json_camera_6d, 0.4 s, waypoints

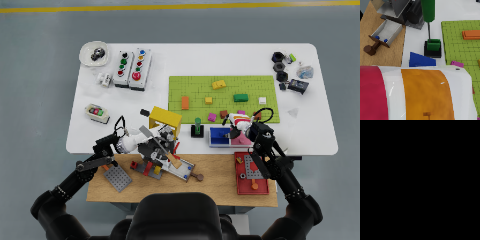R 180 41 1179, -73 32 60, -1 -89 45, 43, tips -71 107 182, -80 176 201, -69 120 145, -87 120 134, -108 124 127. L -33 108 879, 61 62 -50, 69 -72 -7, 16, tips -1 144 169, 5 186 182, 17 144 132, 32 153 122, 53 161 116. Camera 1207, -2 -41 -91
{"right": {"position": [0.180, 0.041, 1.179], "rotation": [-0.680, -0.326, -0.657, -0.012, -0.891, 0.455], "gripper": 0.043, "thumb": [-0.071, 0.107, 0.182], "index": [-0.080, 0.176, 0.201], "middle": [-0.069, 0.120, 0.145], "ring": [-0.087, 0.120, 0.134], "little": [-0.108, 0.124, 0.127]}, "left": {"position": [-0.033, 0.108, 0.879], "rotation": [0.401, 0.300, 0.865, 0.686, -0.725, -0.066], "gripper": 0.016, "thumb": [-0.001, 0.144, 0.169], "index": [0.005, 0.186, 0.182], "middle": [0.017, 0.144, 0.132], "ring": [0.032, 0.153, 0.122], "little": [0.053, 0.161, 0.116]}}

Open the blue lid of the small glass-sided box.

{"right": {"position": [0.190, 0.050, 1.174], "rotation": [-0.595, -0.184, -0.783, 0.035, -0.979, 0.203], "gripper": 0.050, "thumb": [-0.071, 0.106, 0.182], "index": [-0.080, 0.177, 0.201], "middle": [-0.069, 0.120, 0.145], "ring": [-0.087, 0.120, 0.134], "little": [-0.108, 0.124, 0.127]}, "left": {"position": [-0.033, 0.108, 0.879], "rotation": [0.401, 0.302, 0.865, 0.686, -0.725, -0.065], "gripper": 0.001, "thumb": [-0.001, 0.144, 0.169], "index": [0.005, 0.186, 0.182], "middle": [0.017, 0.144, 0.132], "ring": [0.032, 0.153, 0.122], "little": [0.053, 0.161, 0.116]}}
